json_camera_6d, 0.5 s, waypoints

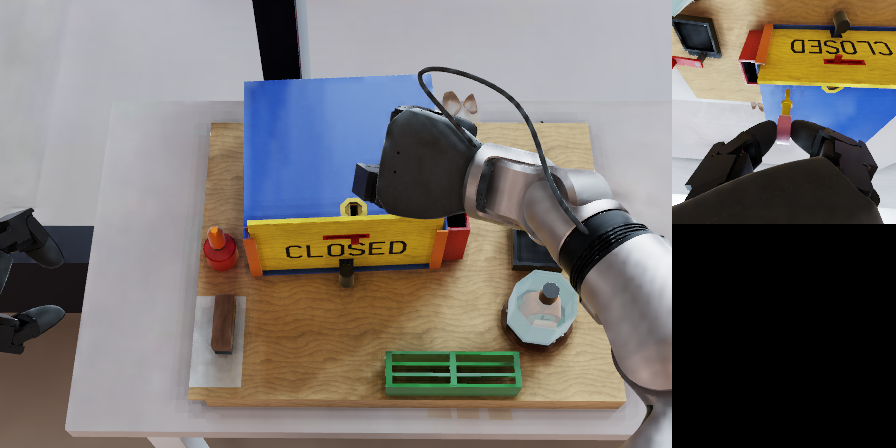R 72 -47 808, 4 -9 100, -100 6 4, 11, tips -10 68 124, -10 87 122, -47 34 57. L -245 52 762, 63 10 77, -1 -99 14, 32, tips 26 56 121, 29 96 126, 51 33 44. Camera 892, -1 -45 -89
{"right": {"position": [0.072, -0.047, 0.808], "rotation": [0.066, 0.994, 0.087, -0.997, 0.063, 0.043], "gripper": 0.011, "thumb": [-0.010, 0.068, 0.124], "index": [-0.010, 0.087, 0.122], "middle": [-0.047, 0.034, 0.057]}, "left": {"position": [-0.245, 0.052, 0.762], "rotation": [-0.774, 0.094, 0.626, -0.008, -0.990, 0.139], "gripper": 0.032, "thumb": [0.026, 0.056, 0.121], "index": [0.029, 0.096, 0.126], "middle": [0.051, 0.033, 0.044]}}

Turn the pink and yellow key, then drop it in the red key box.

{"right": {"position": [0.118, -0.046, 0.825], "rotation": [0.053, 0.993, 0.105, -0.998, 0.049, 0.042], "gripper": 0.000, "thumb": [-0.010, 0.068, 0.124], "index": [-0.010, 0.087, 0.122], "middle": [-0.047, 0.034, 0.057]}, "left": {"position": [-0.245, 0.052, 0.762], "rotation": [-0.773, 0.094, 0.627, -0.008, -0.990, 0.139], "gripper": 0.038, "thumb": [0.026, 0.057, 0.121], "index": [0.029, 0.096, 0.126], "middle": [0.051, 0.033, 0.044]}}
